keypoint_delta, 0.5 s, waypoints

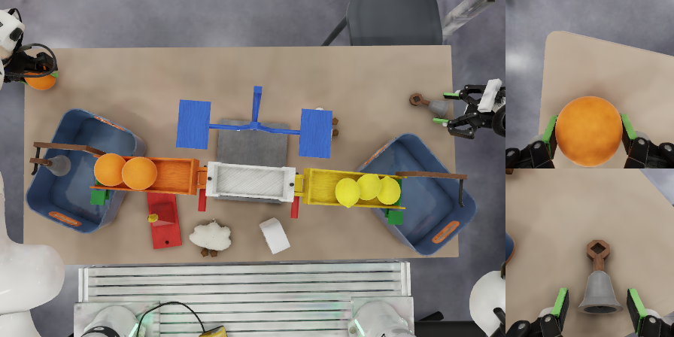R 534 907 198, -66 70 26, 38 2 92, 66. L -556 904 278, 0 100 -1, 97 0 26, 67. Camera 931, 2 100 3, 100 -2 0

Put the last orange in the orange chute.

R502496501501502498505500506 L500500500461500489539500510
